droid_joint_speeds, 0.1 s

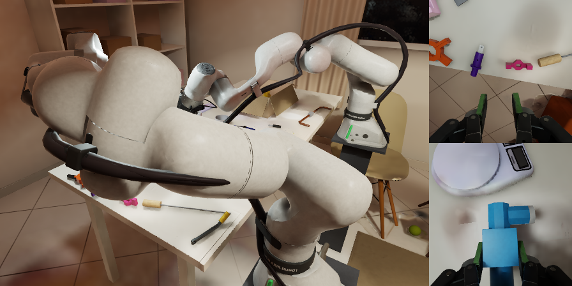R joints 46 63 1 -52 -32 130 74, 650 95 109, 50 -5 -87, -13 -99 -2, 41. L joints -115 -65 90 -102 65 95 42, 619 482 210, -1 0 -100, -97 -23 1, 33. Camera -104 936 642, 49 -73 -48, -83 -55 -1

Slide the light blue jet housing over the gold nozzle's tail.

[-0.01, 0.01, 0.01, 0.03, -0.01, -0.02, -0.01, 0.99, 0.00, 0.00, 0.00, 0.00, 0.00, 0.00, 0.00, 0.60]
